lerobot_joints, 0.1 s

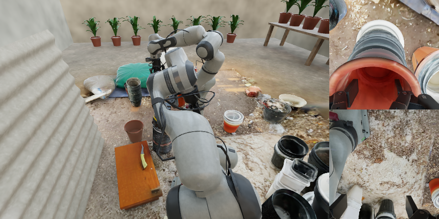R joints 89 -72 23 -146 -2 75 -93, -36 -177 433, 39 6 -92, -14 99 0, 88. L joints 123 -28 30 -137 16 105 14, -361 478 317, 10 -7 -99, 77 64 3, 59. Camera -121 -803 932, -11 79 -60, 99 14 0
{"right_j1.pos": 88.7, "right_j2.pos": -72.5, "right_j3.pos": 22.6, "right_j4.pos": -146.5, "right_j5.pos": -2.4, "right_j6.pos": 75.4, "right_j7.pos": -93.5, "right_grip.pos": 100, "left_j1.pos": 123.4, "left_j2.pos": -27.9, "left_j3.pos": 30.1, "left_j4.pos": -136.9, "left_j5.pos": 15.6, "left_j6.pos": 104.5, "left_j7.pos": 14.3, "left_grip.pos": 67}

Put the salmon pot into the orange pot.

{"right_j1.pos": 88.8, "right_j2.pos": -72.5, "right_j3.pos": 22.5, "right_j4.pos": -146.5, "right_j5.pos": -2.4, "right_j6.pos": 75.5, "right_j7.pos": -93.5, "right_grip.pos": 100, "left_j1.pos": 123.4, "left_j2.pos": -28.3, "left_j3.pos": 29.8, "left_j4.pos": -135.7, "left_j5.pos": 15.4, "left_j6.pos": 102.9, "left_j7.pos": 14.4, "left_grip.pos": 100}
